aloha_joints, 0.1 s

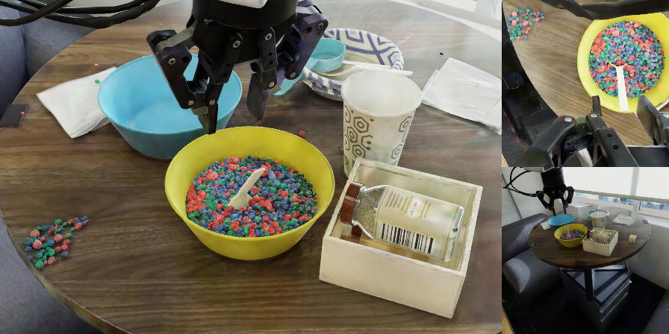R joints -19 -8 0 -126 13 119 87, 494 -123 194, 7 18 -98, 92 -39 -1, 41. Camera 158 -426 518, 58 49 -65, 64 -76 0
[-0.334, -0.140, 0.007, -2.205, 0.235, 2.074, 1.511, 0.46]

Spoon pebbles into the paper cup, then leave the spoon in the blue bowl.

[-0.355, -0.117, -0.002, -2.248, 0.262, 2.188, 1.611, 0.46]
